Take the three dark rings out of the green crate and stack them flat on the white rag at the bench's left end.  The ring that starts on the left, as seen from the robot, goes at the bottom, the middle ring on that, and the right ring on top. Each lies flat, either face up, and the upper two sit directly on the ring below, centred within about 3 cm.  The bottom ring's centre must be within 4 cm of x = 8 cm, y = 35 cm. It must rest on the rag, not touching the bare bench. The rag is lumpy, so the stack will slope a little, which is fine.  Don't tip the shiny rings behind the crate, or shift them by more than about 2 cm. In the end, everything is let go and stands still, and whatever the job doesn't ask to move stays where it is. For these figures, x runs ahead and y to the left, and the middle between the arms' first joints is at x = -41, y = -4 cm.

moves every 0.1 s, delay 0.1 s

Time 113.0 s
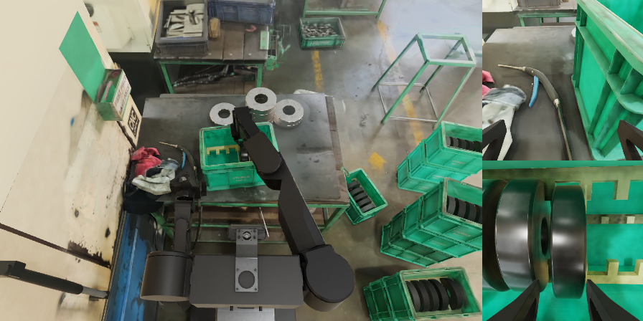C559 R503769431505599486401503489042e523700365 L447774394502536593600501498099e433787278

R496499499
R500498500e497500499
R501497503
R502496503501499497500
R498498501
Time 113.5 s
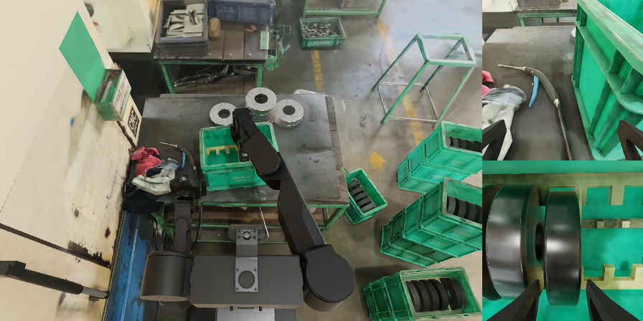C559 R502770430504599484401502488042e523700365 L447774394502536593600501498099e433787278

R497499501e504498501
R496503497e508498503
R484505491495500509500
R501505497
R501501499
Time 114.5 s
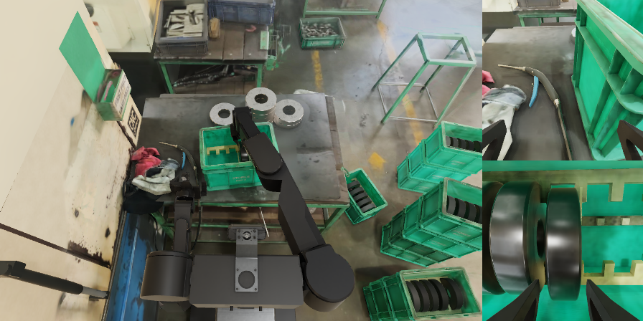C559 R502769431503599485401502489042e523701365 L447774394502536593600501498099e433787278

hold
hold
hold
Re508497503
R498497500501499501500e515493505
R489497494499499507500e522488507
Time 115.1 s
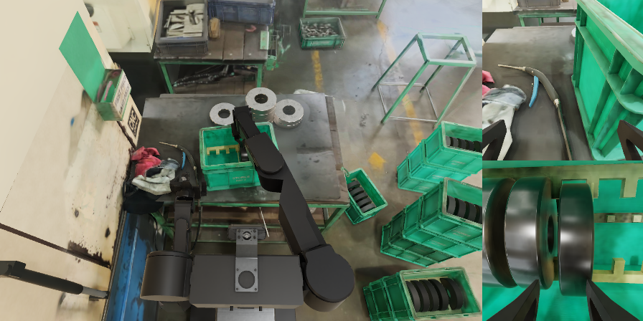C559 R502769431503599485400502491042e525700365 L447774394502536593600501498099e433787278

R506494495503494496500e529483509
R511494492501496499500e534482509
R512495490500496498500e531485507
R508495492500497498500e520489504
R505495497e511493502
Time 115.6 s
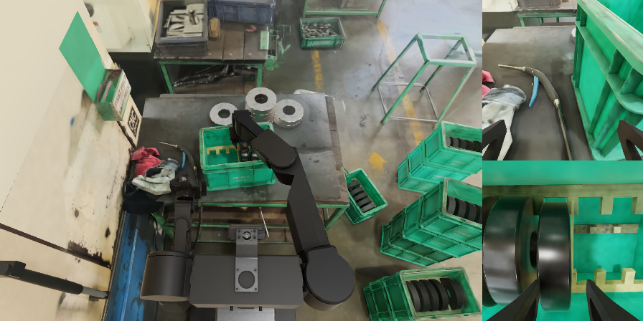C559 R500769426501599485401499488042e534695368 L447774394502536593600501498099e433787278

R504494500
R504494502
R504494502
R505495502
R505494502
R504494503
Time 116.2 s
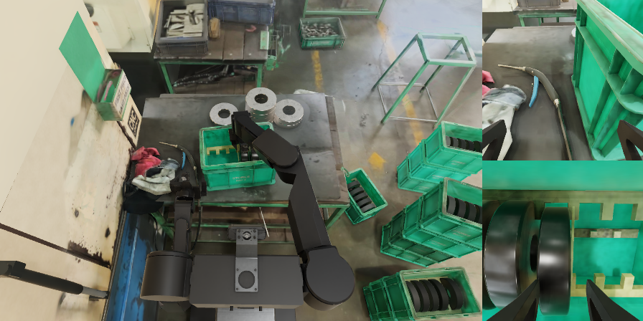C559 R500769425502599484401500486042e536695368 L447774394502536593600501498099e433787278

R503495504
R502496503
R503497503
R502498502
hold
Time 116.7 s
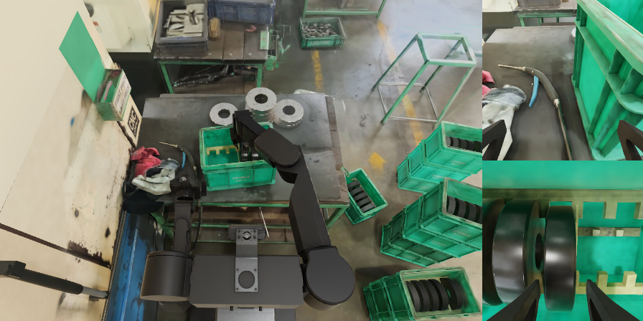C559 R502768425502599485401500487042e537694368 L447774394502536593600501498099e433787278

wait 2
R500502500
R500504500
R501509500
R501513500
R501517498
R500520498
R498524495
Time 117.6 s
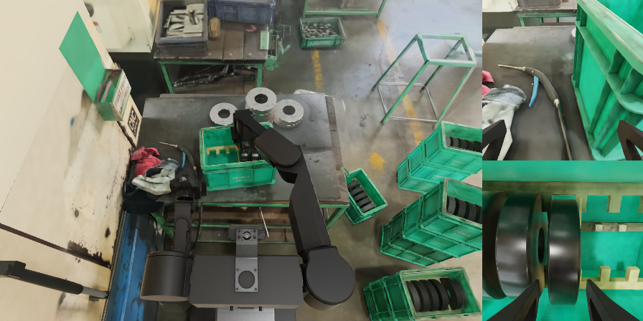C559 R502768427502599488401501486042e537694368 L447774394502536593600501498099e433787278

R498525495
R497519495
R496518495
R496520494
R497522494
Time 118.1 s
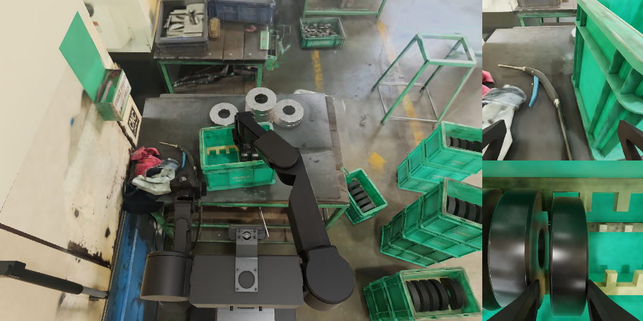C559 R503772428502599487401500487042e536697368 L447774394502536593600501498099e433787278

R498520493
R498518493
R498518493
R498517493498501500495
R498516493497501500495
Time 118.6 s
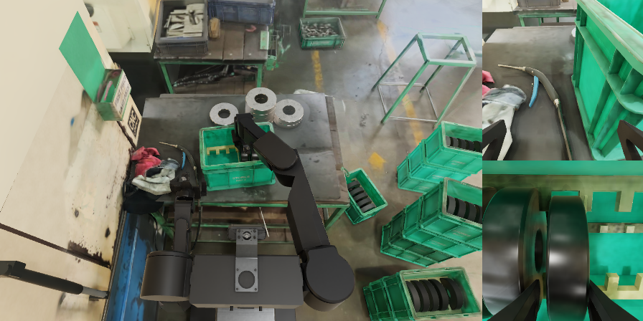C559 R503775428501599488401500487041e535699368 L447774394502536593600501498099e433787278

R497514493e492508498
R498512495
R499511495
R498510495
R498507497
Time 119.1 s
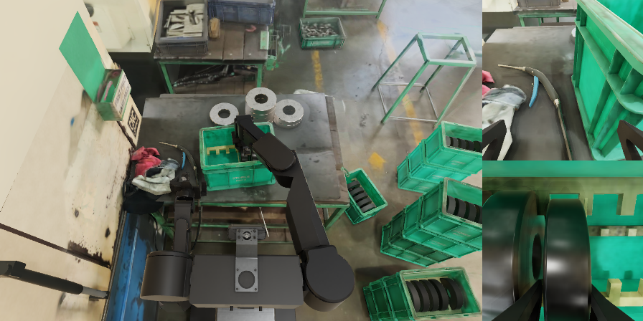C559 R503777427501599486401499488037e534700368 L447774394502536593600501498099e433787278

R498505498
R499503499
hold
hold
R500500499500500500464
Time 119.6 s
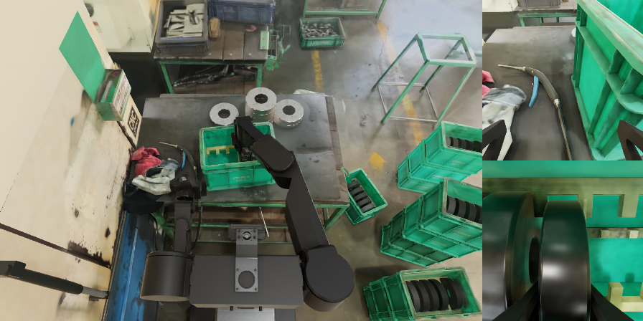C559 R502778427502599486401500488037e533701368 L447774394502536593600501498099e433787278

R500500499500500500464
R500500499500499500470
R499500499500499500470
R499499499500499500470
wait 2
R498499499
R498499499
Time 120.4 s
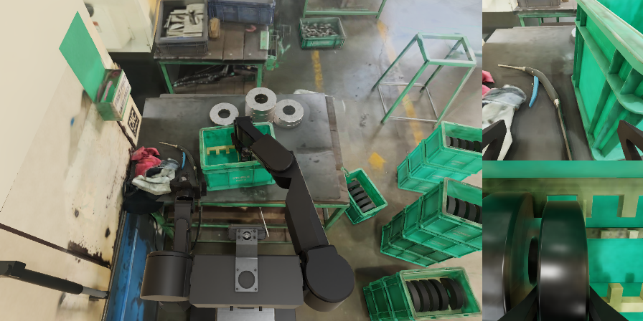C559 R502779426502599486401500488031e533701368 L447774394502536593600501498099e433787278

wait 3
R499492503501500500490
R499484507503500500490
R499486508
R499489506
R500488507
R502488508
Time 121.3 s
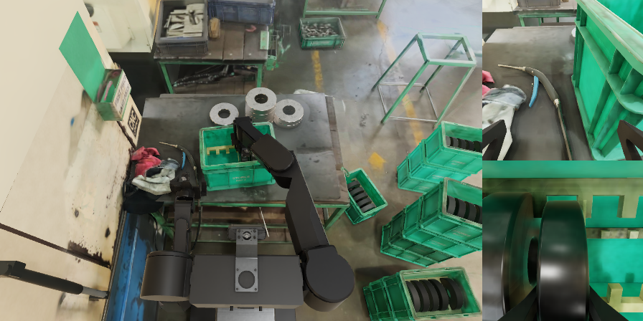C559 R502779426502599486401500487031e533701368 L447774394502536593600501498099e433787278

R501488508
R501487508
R501487508
R502487509
R502487509
R502486509
R502486509503501501490
R501486508
R501486509
R499486508
R501486509
R503486509503501500490
R502486509
R500486508
R501487508
R501487508
R500487507
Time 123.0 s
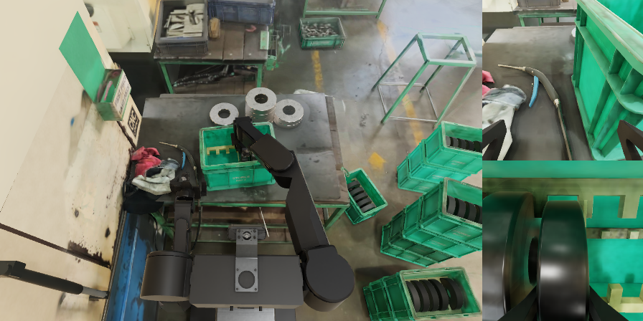C559 R502779426502599487401501487031e533701368 L447774394502536593600501498099e433787278

R501488507
R501488507
R500488507
R499488507
R500488507
R502488507
R502488507
R500488507
R499488507
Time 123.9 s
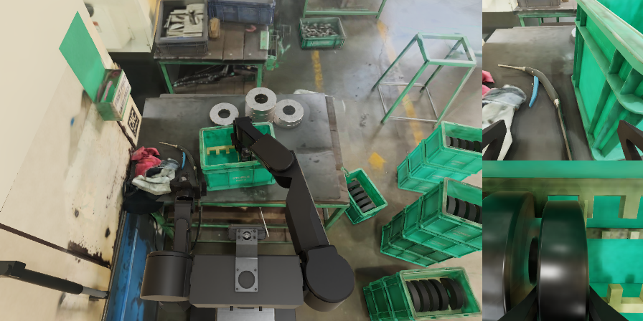C559 R502779426503599487401501487031e533700368 L447774394502536593600501498099e433787278

R500488507
R501488508
R501488507e510504502
R502488508e519515503
R501487507e519515503
R502489507502500497490e521520503
R500490504500504500490e520520503
R500492505502501496490e523527504
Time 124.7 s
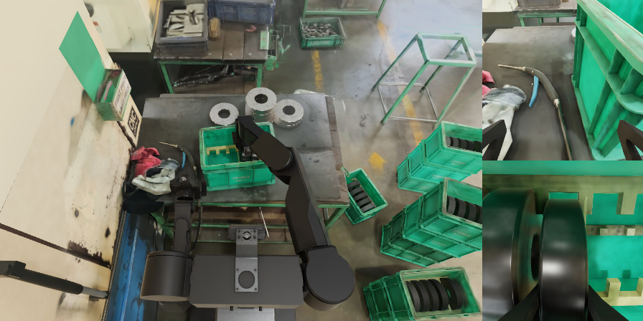C559 R502777427498599487401497487032e532697367 L447774394502536593600501498099e433787278

R503493505502501494490e525530504
R502495504501501494490e526533505
R500498504501503495490e527537505
R499499503501501492490e528541506
R503501502501499488490e529544506
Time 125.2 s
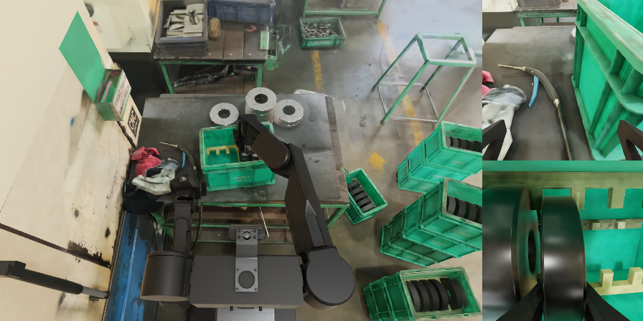C559 R502775428498599489401497484033e531694367 L447774394502536593600501498099e433787278

R496504501498508502490e528541506
R501505503498507501490e529542506
R500508502496511507467e524537504
R500508500496510508467e515523502
R500508498497507507468
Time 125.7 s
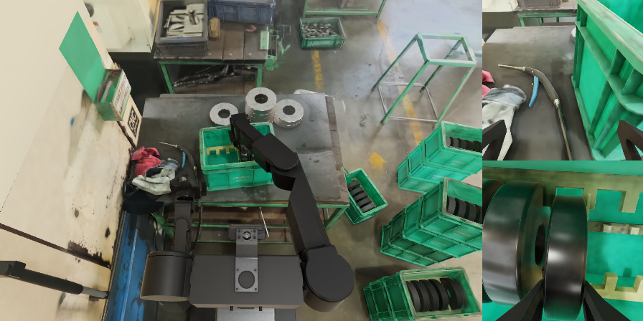C559 R502773428507599490402505483033e536702368 L447774394502536593600501498099e433787278

R501509496498502502469
R500509496498501501469
R501509496498501501469
R500509496498501501514
R500509495498501501508
R500509495498500501507
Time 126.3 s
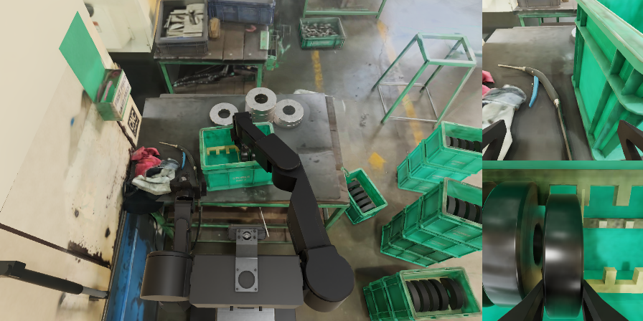C559 R502772429502599490401501487035e537703368 L447774394502536593600501498099e433787278

R502518492497500499500
R503522490496500499500
R503520491496500499500
R502516493
R501508497
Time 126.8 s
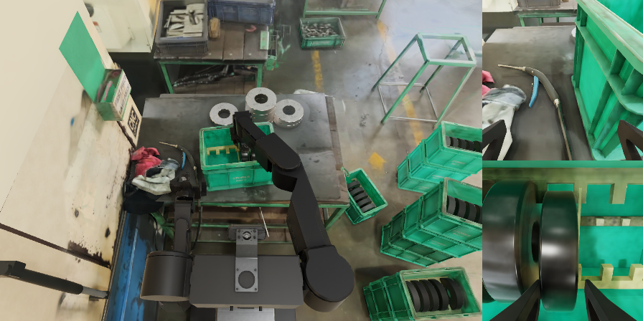C559 R501772429502599490401500487039e537702368 L447774394502536593600501498099e433787278

R500505499
R499506498
R499509497
R498510496
R497509496
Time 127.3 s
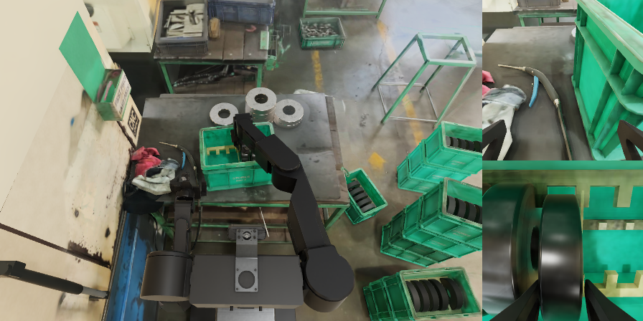C559 R502775428502599489401500487039e537704368 L447774394502536593600501498099e433787278

R498506497
R497506497
R497507497
R497506497e497497500
R498504497e497496500
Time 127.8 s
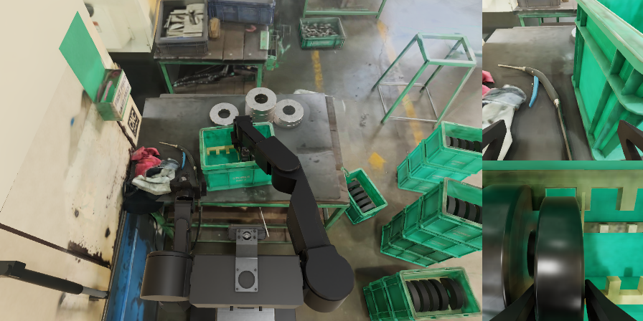C559 R502778428501599488401499488039e537706368 L447774394502536593600501498099e433787278

R501499500
R499497501
R498496502
R499496502
R500498501
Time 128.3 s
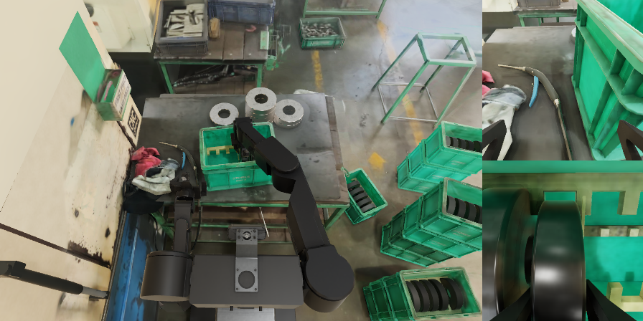C559 R502780427501599488401500487039e536706368 L447774394502536593600501498099e433787278

hold
hold
hold
R500500500501500500462
R500500500501500500462
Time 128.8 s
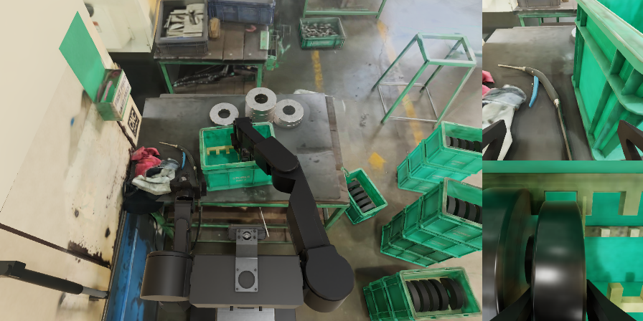C559 R502780427502599488401500488035e536706368 L447774394502536593600501498099e433787278

R496499499500498501470
R496499499500498501470
R497499499500499501470
R498499499
R497500499
